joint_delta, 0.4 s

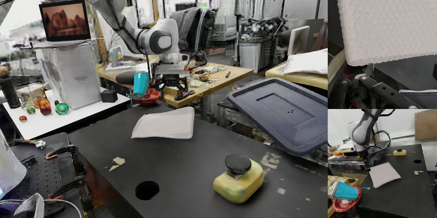R joints 4 42 8 -93 -10 134 -30, 671 133 95, -2 -3 -100, -73 68 -1, 87. Camera 224 -651 477, 41 81 -43, 87 -49 -9

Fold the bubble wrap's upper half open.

R503570506597499481468500
